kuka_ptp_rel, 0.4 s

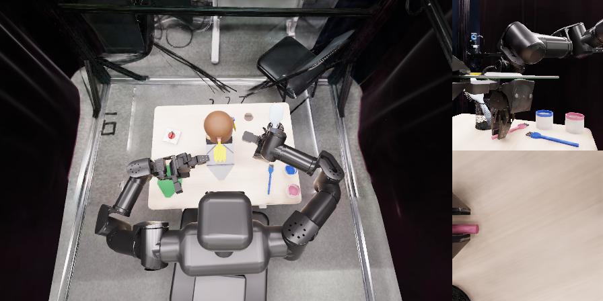R joints -63 -46 81 -106 -30 76 34, 463 -222 16, 14 3 -99, 92 -38 12, 20. L joints -8 49 -22 -104 -39 -54 -3, 367 66 200, 19 -98 0, 0 0 -100, 2. Camera 25 1 1270, 33 -2 -94, -4 -100 1

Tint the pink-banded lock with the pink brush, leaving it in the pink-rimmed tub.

R: PTP_REL {A1 -5.42, A2 4.45, A3 6.72, A4 8.94, A5 0.41, A6 -2.14, A7 9.53}
R: GRIP(17.5)
L: GRIP(0.0)
